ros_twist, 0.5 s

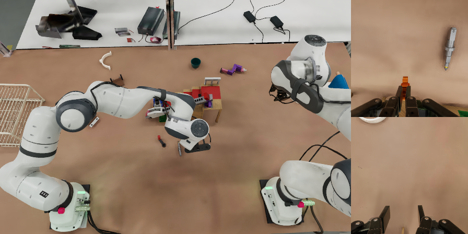R 403 -484 286, 0 0 -100, -99 -12 1, 48. L 300 -104 75, 32 1 -95, -13 99 -3, 9. Camera -157 -10 1206, 44 0 -90, -2 -100 -1

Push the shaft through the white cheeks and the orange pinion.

right_twist: {linear: {x: 0.000, y: 0.000, z: 0.000}, angular: {x: 0.00, y: 0.00, z: 0.00}}
right_gripper: {position: 0.048}
left_twist: {linear: {x: 0.015, y: 0.025, z: 0.079}, angular: {x: -0.08, y: 0.05, z: 0.70}}
left_gripper: {position: 0.000}
